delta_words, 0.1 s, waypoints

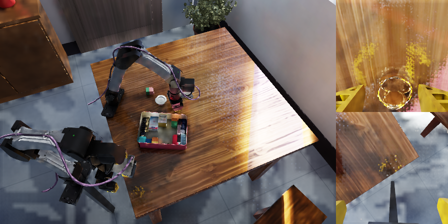R -181 822 267, 33 94 -6, -18 0 -98, 93. L 34 1068 740, 4 100 2, 32 0 -95, 54. Camera 1084, -1 84 54, 100 1 0

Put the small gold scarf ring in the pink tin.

R right 0 tipaway 0 open 1 L right 2 near 2 cw 1 open 1
